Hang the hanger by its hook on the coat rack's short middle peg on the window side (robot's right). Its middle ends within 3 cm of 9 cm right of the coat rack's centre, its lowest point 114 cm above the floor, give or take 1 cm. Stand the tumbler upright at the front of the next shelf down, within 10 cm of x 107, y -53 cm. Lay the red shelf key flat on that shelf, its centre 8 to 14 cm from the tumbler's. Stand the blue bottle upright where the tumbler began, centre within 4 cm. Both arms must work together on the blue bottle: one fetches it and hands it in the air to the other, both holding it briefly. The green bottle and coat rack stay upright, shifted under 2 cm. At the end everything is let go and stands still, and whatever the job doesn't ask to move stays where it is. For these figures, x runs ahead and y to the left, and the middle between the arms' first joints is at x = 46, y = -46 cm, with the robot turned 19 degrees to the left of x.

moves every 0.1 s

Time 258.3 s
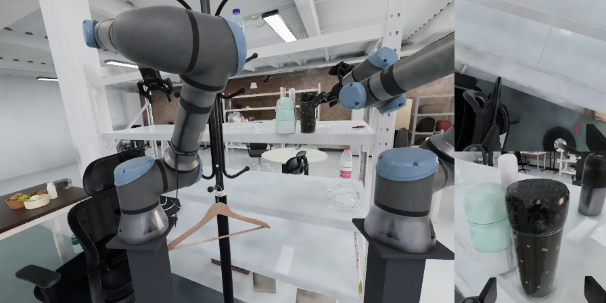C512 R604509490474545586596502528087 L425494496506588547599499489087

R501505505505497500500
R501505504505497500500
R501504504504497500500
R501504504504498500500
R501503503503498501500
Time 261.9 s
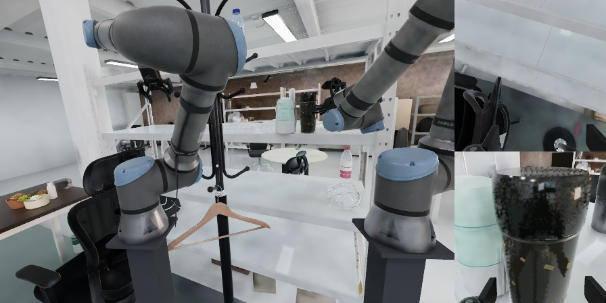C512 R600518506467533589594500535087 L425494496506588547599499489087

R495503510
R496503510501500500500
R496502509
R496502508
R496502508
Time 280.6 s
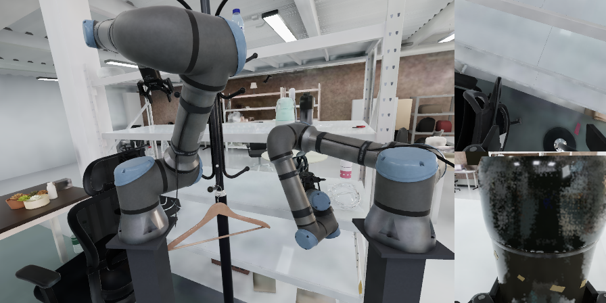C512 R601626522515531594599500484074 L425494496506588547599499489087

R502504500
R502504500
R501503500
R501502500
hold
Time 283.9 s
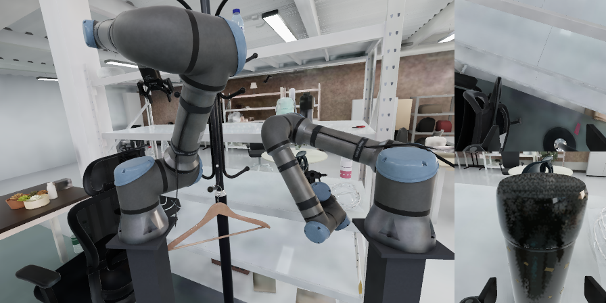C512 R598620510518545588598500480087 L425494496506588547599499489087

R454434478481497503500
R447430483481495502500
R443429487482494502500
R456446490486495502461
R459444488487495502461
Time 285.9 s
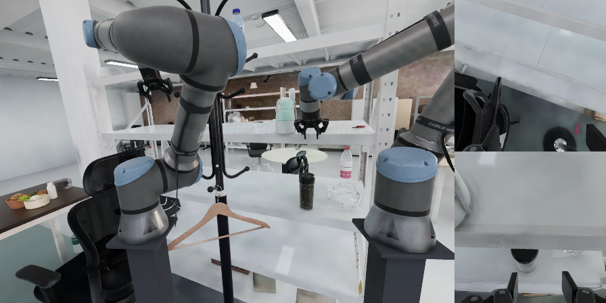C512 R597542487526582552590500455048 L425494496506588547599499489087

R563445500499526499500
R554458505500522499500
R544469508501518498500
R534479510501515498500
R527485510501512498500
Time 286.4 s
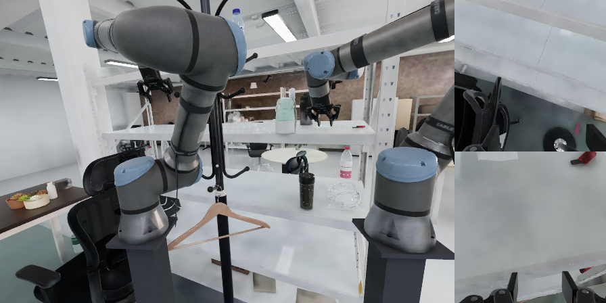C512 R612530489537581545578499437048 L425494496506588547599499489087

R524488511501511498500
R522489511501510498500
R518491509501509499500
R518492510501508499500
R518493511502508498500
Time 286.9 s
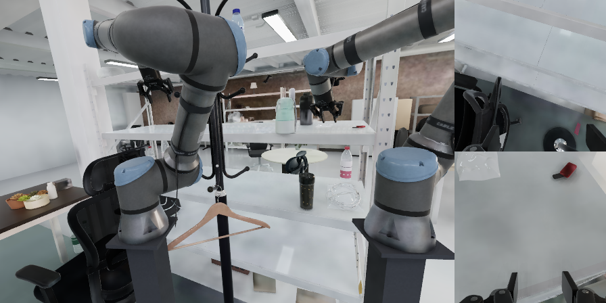C512 R618526492543580542571499429048 L425494496506588547599499489087

R519494512502509498500
R520494513502509498500
R520494513502510498500
R520494513502510498500
R519494512501509498500
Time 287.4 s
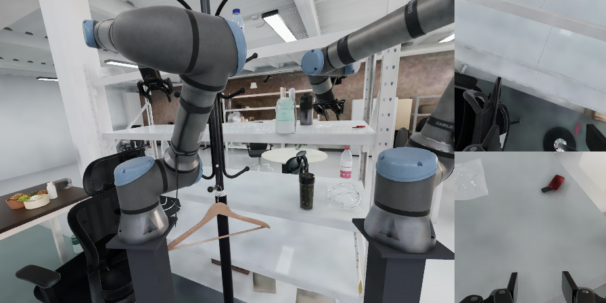C512 R623525495548579539565499424048 L425494496506588547599499489087

R519495512501509498500
R519496512501509498500
R520497513501509498500
R521497513502509498500
R521497514502509498500
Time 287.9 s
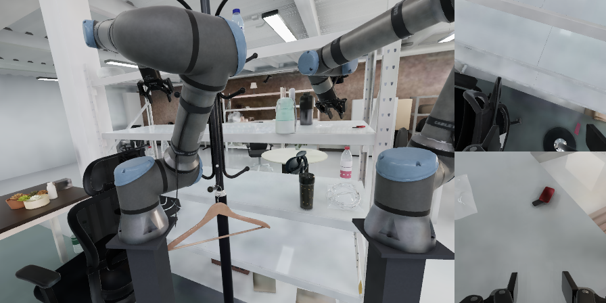C512 R630523499553577535556499417048 L425494496506588547599499489087

R521497514502509498500
R520497513501509498500
R520498513501508499500
R520500512501508499500
R520501512501508499500
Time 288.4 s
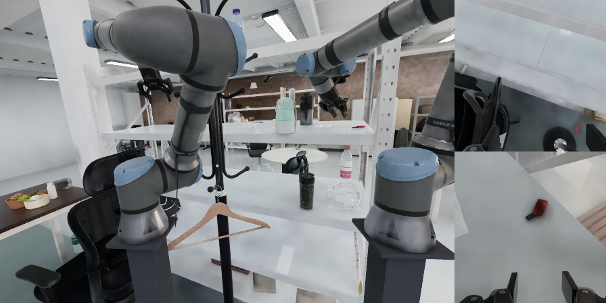C512 R636523503558576531549499413048 L425494496506588547599499489087

R521501513501509499500
R521501513501509498500
R521501513501509498500
R521502513501509498500
R517502510501507499500
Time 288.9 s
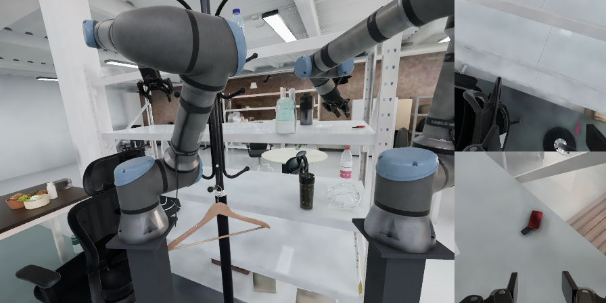C512 R641523506561574527541499409048 L425494496506588547599499489087

R517503510501506499500
R517504510500506499500
R518504511500507499500
R519505512500507499500
R520505512500508499500
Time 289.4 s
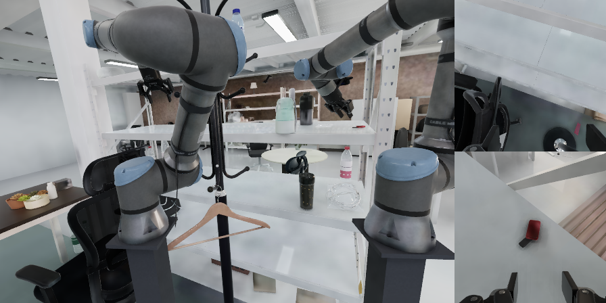C512 R647524510564574523534499406048 L425494496506588547599499489087

R521506512500508499500
R521506511501508499500
R519506510501507499500
R518506510501506499500
R517505510500506499500
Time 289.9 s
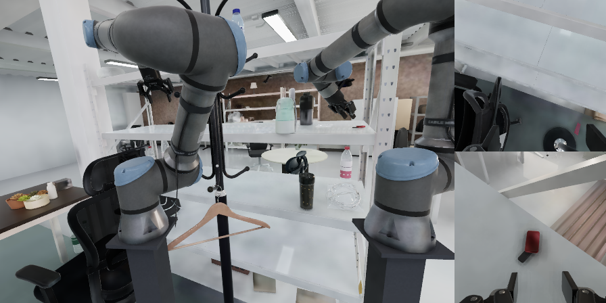C512 R653526513566573518527500404048 L425494496506588547599499489087

R516505509500505500500
R514505509500505500500
R513505507500504500500
R512504507500504500500
R510504506500504500500
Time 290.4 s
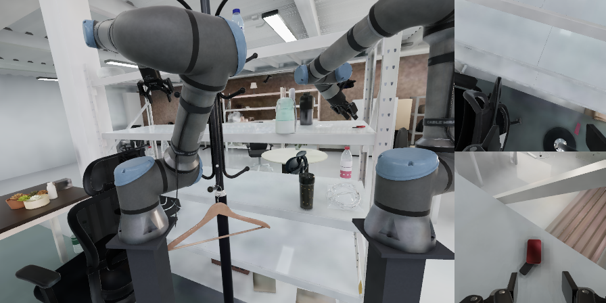C512 R657528516567573515522500402048 L425494496506588547599499489087

R510503506500504499500
R509503505500503499500
R508503504
R507503504500502500500
R506502504
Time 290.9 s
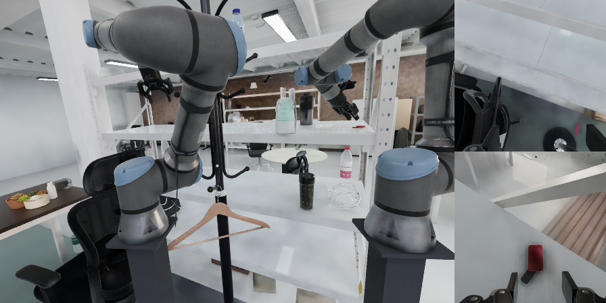C512 R660528517568572513519499402048 L425494496506588547599499489087

R506502504500502500500
R505502503
R504502503500502500500
R504502502
R504502502
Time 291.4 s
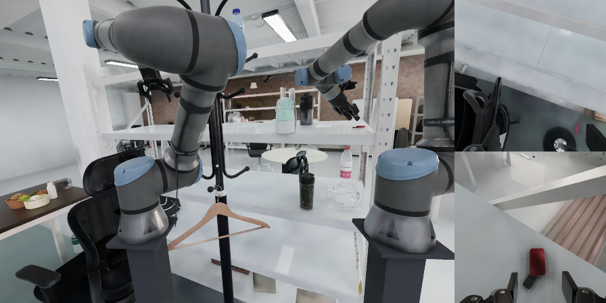C512 R661529518568572512517500402048 L425494496506588547599499489087

R504501502500502500500
R504501502
R503501502
R503502502
R503502502500501500500
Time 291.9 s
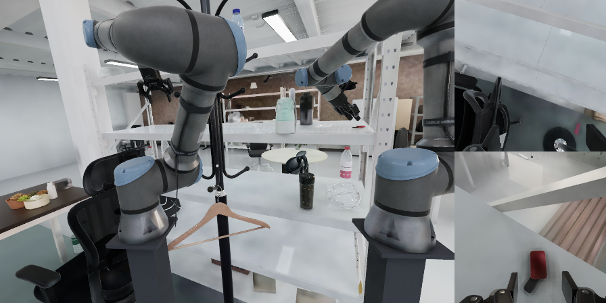C512 R663529518568572511516500401048 L425494496506588547599499489087

R503502502
R504501503500502500500
R503501502
R503501502
R502501501
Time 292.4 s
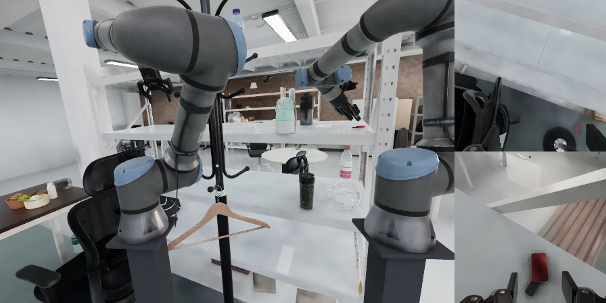C512 R664530519568572510514500401048 L425494496506588547599499489087

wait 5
R503503500
R506506500
R508508500
R509510500
R509510500500499499500
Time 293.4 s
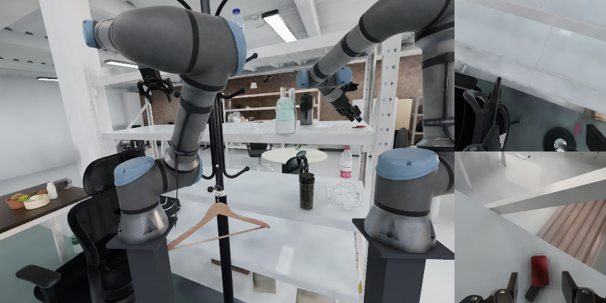C512 R665531519568572509514500401048 L425494496506588547599499489087

R509510501
R508509501
R507508501
R507507500
R506506500
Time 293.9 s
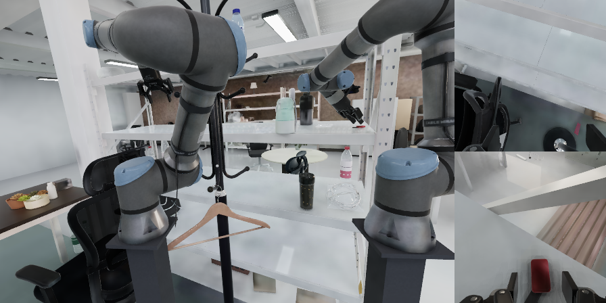C512 R668534520569572510515500401048 L425494496506588547599499489087

R506506500
R506506500
R505505500
R505505500
R504504500
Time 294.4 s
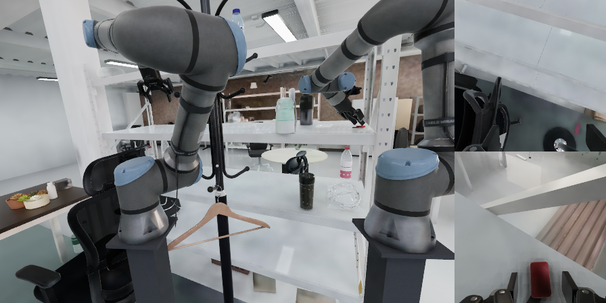C512 R669535520569572510515500401048 L425494496506588547599499489087

R504504500
R503504500
R503503500
R503503500
R503503500
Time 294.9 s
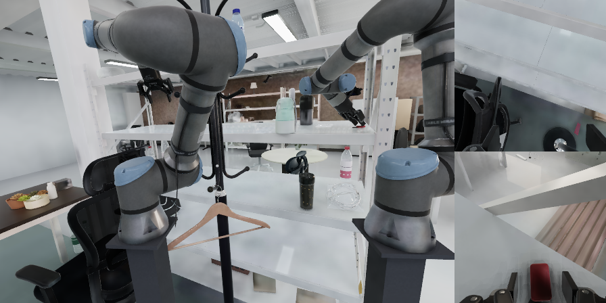C512 R670536520569572510515500401048 L425494496506588547599499489087

R503503500
R503503500
R503503500500499500500
R503503500
R503503500
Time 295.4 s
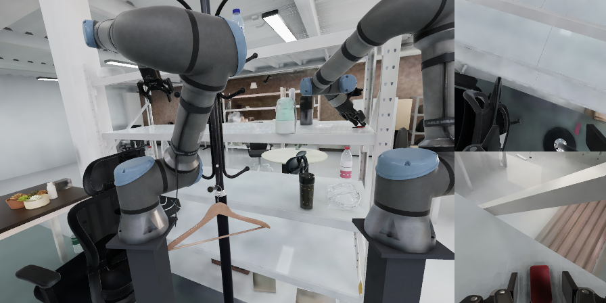C512 R671537520569572510515500401048 L425494496506588547599499489087

R502503500
R502502500
R501502500
hold
hold
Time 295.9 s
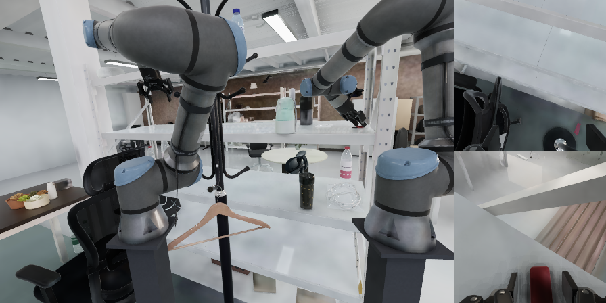C512 R672538520569572510515500401048 L425494496506588547599499489087

R500500499500500500460
R500500499500500500460
R500500500500500500460
hold
R500499500500500500466
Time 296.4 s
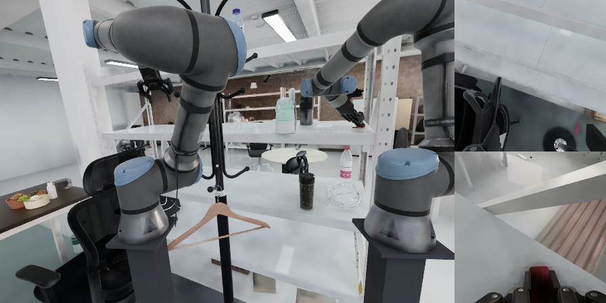C512 R672538520569572510516499401021 L425494496506588547599499489087

R500499500500500500479
R500499500500500500479
R500499500500500500479
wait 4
R494486499
R488472497
R489473497
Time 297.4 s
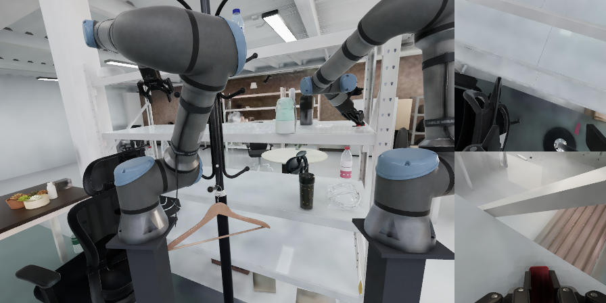C512 R671535519569572510515499401021 L425494496506588547599499489087

R490479498
R494487499
R496494499
R498497500
hold
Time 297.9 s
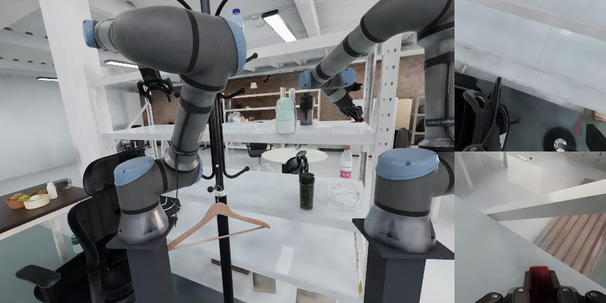C512 R669531519569572510515499401021 L425494496506588547599499489087

hold
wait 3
R495499497500498500490
R490498494500496501490
R486497491500495501490
R483496489500494501490
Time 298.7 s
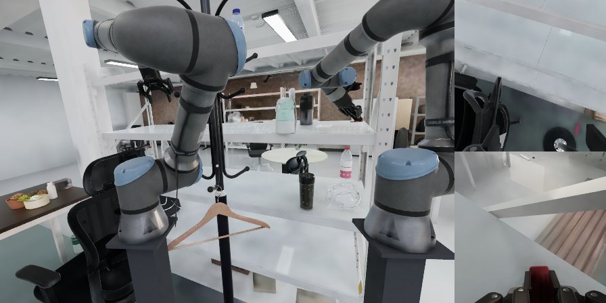C512 R667530518568572512518500402021 L425494496506588547599499489087

R481495488500493501490
R480495488500493501490
R480495487500493502490
R480495488499493502490
R480497488499493502490
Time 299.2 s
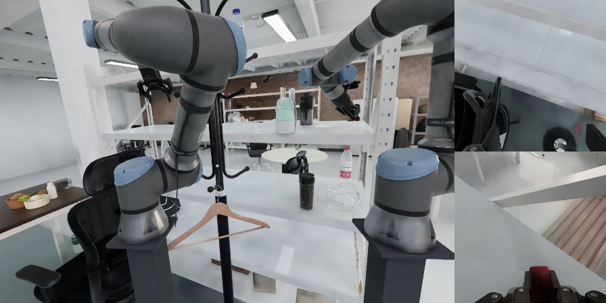C512 R661529515566573516524500403021 L425494496506588547599499489087

R480498488499493502490
R479500488499493501490
R479501488499493501490
R478501488499493501490
R478501488500492501490
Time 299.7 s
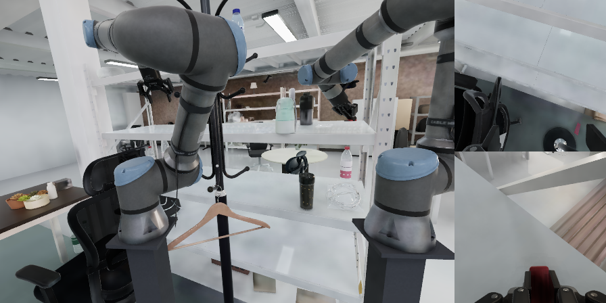C512 R655528511564574520531499405021 L425494496506588547599499489087

R478502488500492502490
R479502489500493502490
R479501489499493502490
R479501489499493501490
R479501489499493501490
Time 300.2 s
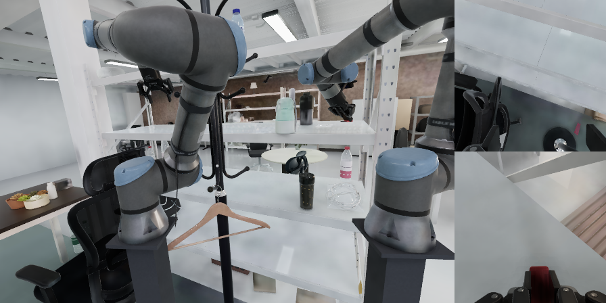C512 R648528508560575526539500408021 L425494496506588547599499489087

R479501488499492501490
R479501488499492501490
R478500488499492501490
R478500488499492501490
R479500489499493501490
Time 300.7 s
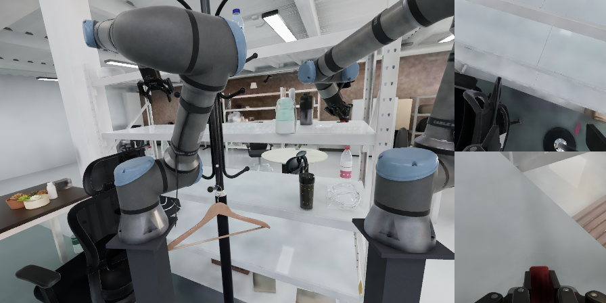C512 R641528504557576530546500411021 L425494496506588547599499489087

R479500488499493501490
R479500488499493501490
R479500488499492501490
R479500488499492501490
R479500487499492501490
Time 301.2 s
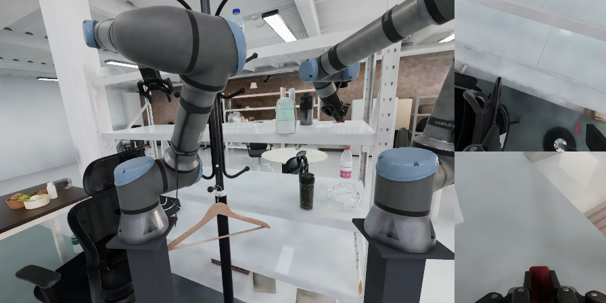C512 R635528501554577533553500415021 L425494496506588547599499489087

R479500487499492501490
R479500487499492501490
R479500488499492501490
R479501488499492501490
R479501488499492501490
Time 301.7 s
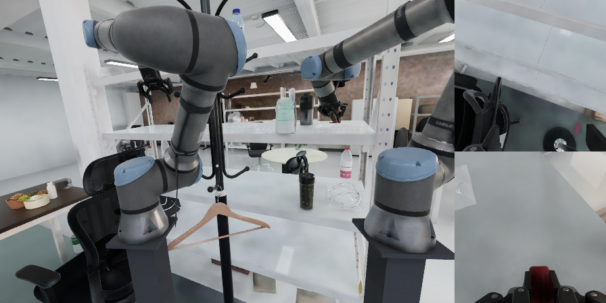C512 R629528498550578537559500420021 L425494496506588547599499489087

R479501488499492501490
R479501487499492501490
R479501487499492501490
R479501487499492501490
R479501487499492501490
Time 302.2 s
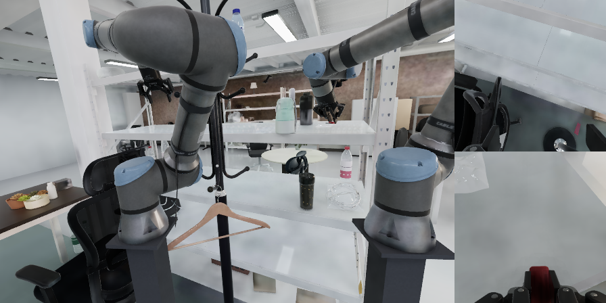C512 R622528494546579541566500425021 L425494496506588547599499489087

R481501489499492501490
R481502489499492500490
R481503489499492500490
R480504489499492500490
R480504488499492501490
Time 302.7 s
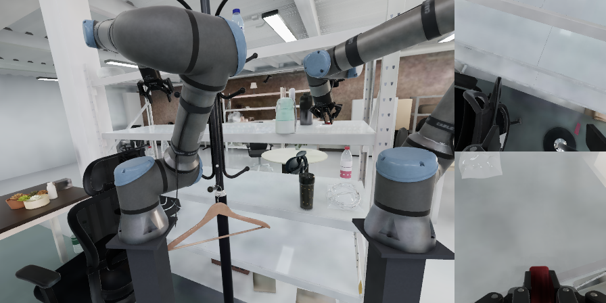C512 R616528490542580544572500431021 L425494496506588547599499489087

R479505488499491501490
R479505488499491501490
R479504489499491500490
R479506490499492500490
R479508491499492500490
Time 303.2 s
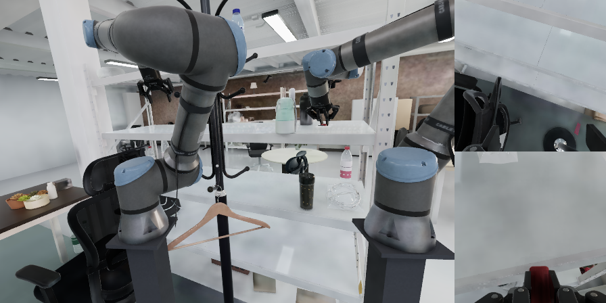C512 R609529487537580547578500438021 L425494496506588547599499489087

R480510491499492500490
R480511492499492500490
R479511492499492501490
R479512492499492501490
R484509494500494500490
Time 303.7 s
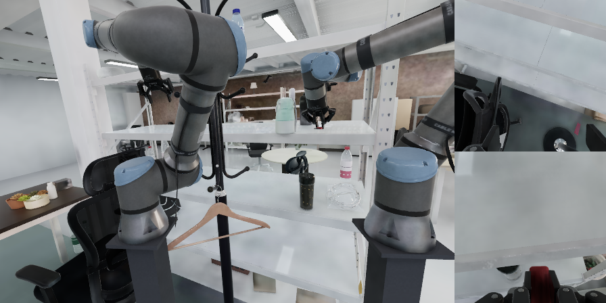C512 R603532485533581549583500445021 L425494496506588547599499489087

R485511496500494500490
R486513498500495500490
R486516499500495500490
R485518500500495500490
R484520500500495500490
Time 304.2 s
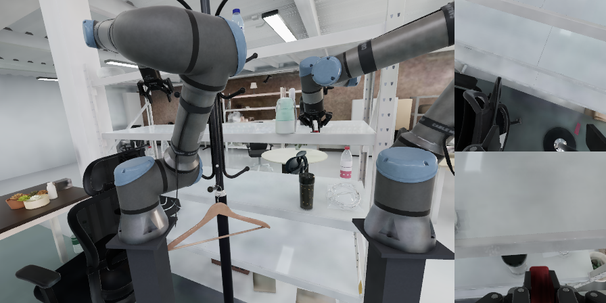C512 R598536484530581551586500449021 L425494496506588547599499489087

R484520500500495500490
R487517500500496500490
R489517501500497500490
R490518503500497499490
R490520504
